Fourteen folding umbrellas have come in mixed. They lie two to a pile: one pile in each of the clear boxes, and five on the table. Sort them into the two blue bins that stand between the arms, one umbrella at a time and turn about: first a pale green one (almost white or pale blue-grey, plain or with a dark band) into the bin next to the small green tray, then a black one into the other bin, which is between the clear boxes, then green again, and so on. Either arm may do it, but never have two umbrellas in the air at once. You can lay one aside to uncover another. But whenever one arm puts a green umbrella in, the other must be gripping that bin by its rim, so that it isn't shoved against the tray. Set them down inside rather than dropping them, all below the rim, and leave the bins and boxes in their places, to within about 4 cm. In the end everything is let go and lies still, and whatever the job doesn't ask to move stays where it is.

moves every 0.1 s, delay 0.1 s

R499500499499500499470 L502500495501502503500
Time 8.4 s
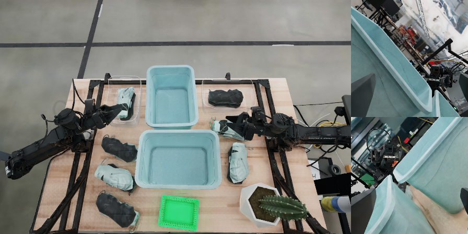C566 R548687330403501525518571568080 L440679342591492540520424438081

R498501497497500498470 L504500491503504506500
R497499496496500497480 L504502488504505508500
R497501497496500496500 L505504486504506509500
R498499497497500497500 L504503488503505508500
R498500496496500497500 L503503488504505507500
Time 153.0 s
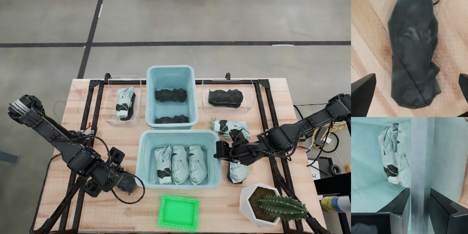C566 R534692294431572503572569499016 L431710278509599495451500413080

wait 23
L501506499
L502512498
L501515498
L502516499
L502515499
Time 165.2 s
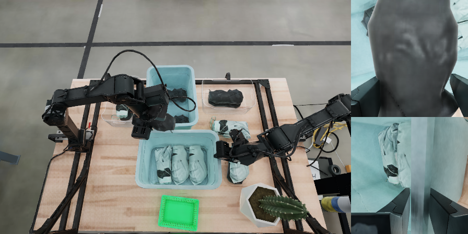C566 R534692294431572503572569499016 L477675325521598502481506402062

L511502510500498500490
L511504509
L510503509500498499490
L510503510
L510504509
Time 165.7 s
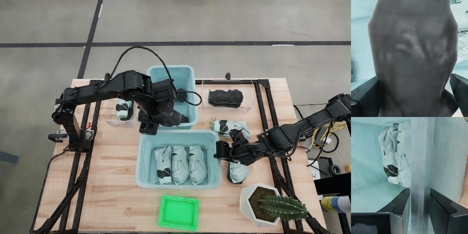C566 R534692294431572503572569499016 L482677330521598503485507401062

L511503510500498500490
L511503509
L510503510500498499490
L508505509
L507506510499498500490
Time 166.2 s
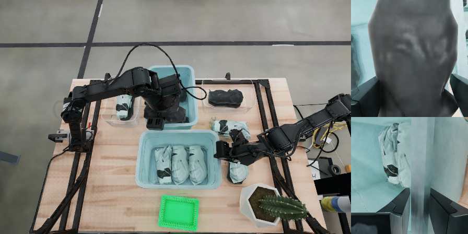C566 R534692294431572503572569499016 L487679335521598504487507401062

L507508510
L507508511499498501490
L507508510
L507508510500498500490
L507507510
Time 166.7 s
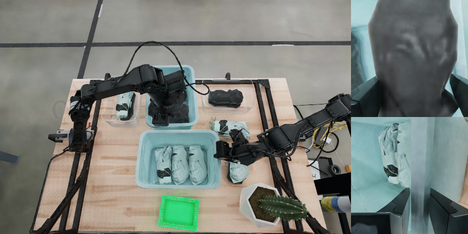C566 R534692294431572503572569499016 L490683340520598503490505401062

L506506508
L504507509500499501490
L503509509499498501490
L502510510
L502510509499498501490
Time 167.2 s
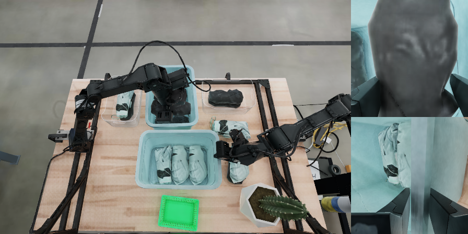C566 R534692294431572503572569499016 L492688345519598503493505400062

L502512510
L501511510500498501490
L502510510
L501509509499498501490
L501511507
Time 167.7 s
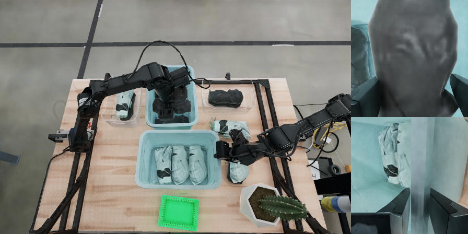C566 R534692294431572503572569499016 L493693350518598503496504400062

L500511508499499501490
L500512507500499502490
L499512508
L499512509499498501490
L500512508
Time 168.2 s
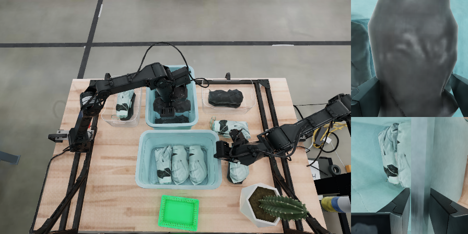C566 R534692294431572503572569499016 L493699354515599502498503400062

L500513508499498502490
L500508505
L499508506
L500510506
L500513507500499501490
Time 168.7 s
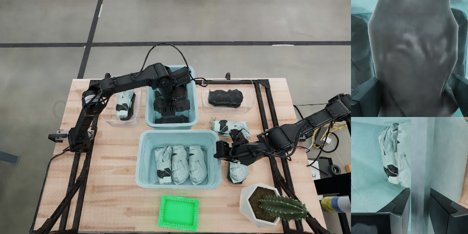C566 R534692294431572503572569499016 L492704358514599502500502400062

L500513507
L499513507499498501490
L499513506
L499511506500499501490
L499511506500499501490
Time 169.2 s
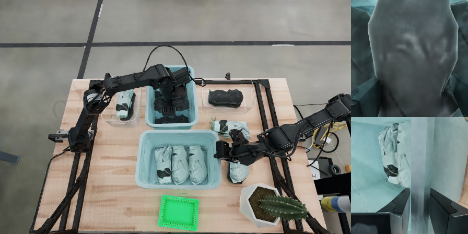C566 R534692294431572503572569499016 L492711361512599501502501400062

L500512505500499501490
L500513506499499501490
L499512504
L500510503500499501490
L500509503
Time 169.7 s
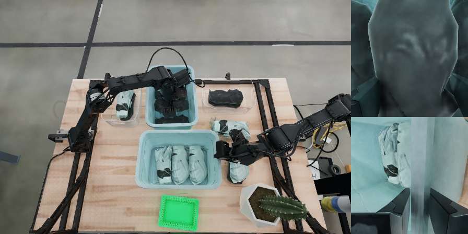C566 R534692294431572503572569499016 L492717363511599501503500400062

L500509503
L499506503
L499505501499499501490
L500506501
L500507501
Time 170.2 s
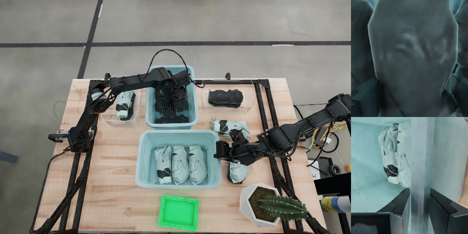C566 R534692294431572503572569499016 L492720364510600500504500400062

L500506501
L500505500
L500505500
L500505500
L500505501
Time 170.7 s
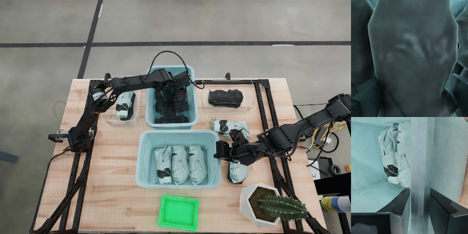C566 R534692294431572503572569499016 L492723365510600500504500400062

L500505501
L500504501
L500503500
L500503500
L500505499
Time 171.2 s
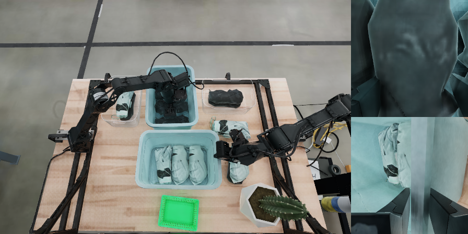C566 R534692294431572503572569499016 L492725365510600500505500400062

L499506499
L500503499
L499503500
hold
hold
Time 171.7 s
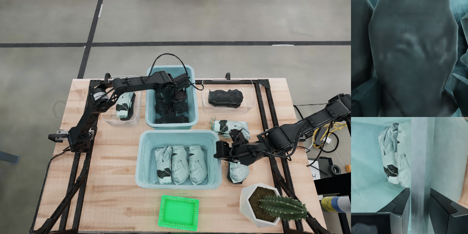C566 R534692294431572503572569499016 L491726365509600500505500400062

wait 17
L500500500500499500514
L500500500500499500511
L499494500500500500509
L497489501
L497486500
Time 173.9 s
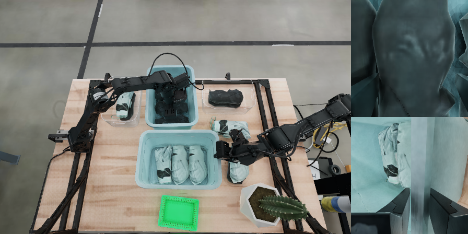C566 R534692294431572503572569499016 L491724365510600501505500400073

L497485501500499501500
L496486499
L497486499
L497487500500499500500
L497486500
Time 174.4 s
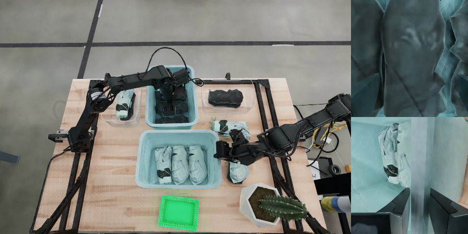C566 R534692294431572503572569499016 L490716365509600500506500400073

L497491500500499500500
L496491500500497500508
L496488500500496500508
L495486500500496500506
L494488500500496500500
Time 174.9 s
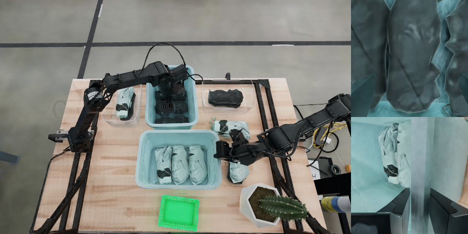C566 R534692294431572503572569499016 L488710365509600501510500401080

L495487499500496499500
L495488500500496500500
L494488500499496500500
L494487499499496500500
L497491499
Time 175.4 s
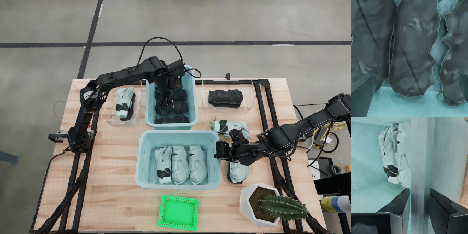C566 R534692294431572503572569499016 L486703366510599502517500402080

L495491501500496500500
L493490500500495500500
L493487500500494500500
L493488499500494500500
L493487500500494500500
